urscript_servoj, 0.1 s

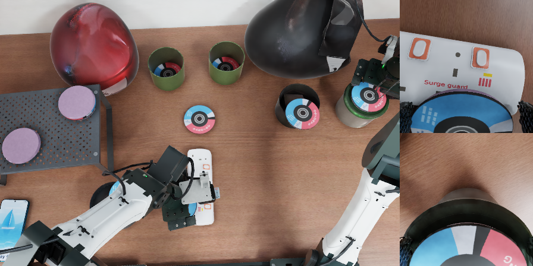R joints -26 137 126 -70 -1 0, 455 -466 105, 15 -7 -99, -43 -90 -1, 91. L joints -37 88 40 -30 19 42, 180 42 48, -3 -39 -92, -99 -12 8, 91. Camera 42 10 909, 36 0 -93, -4 -100 -1
servoj([-0.4455, 2.3879, 2.2065, -1.2250, -0.0187, 0.0001]) # right
rq_move(1) # right
servoj([-0.6468, 1.5309, 0.6916, -0.5207, 0.3264, 0.7418]) # left
rq_move(1) # left

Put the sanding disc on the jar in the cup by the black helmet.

servoj([-0.4362, 2.3477, 2.1657, -1.2171, -0.0076, 0.0097]) # right
rq_move(0) # right
servoj([-0.6326, 1.5450, 0.6933, -0.5215, 0.3144, 0.7319]) # left
rq_move(0) # left
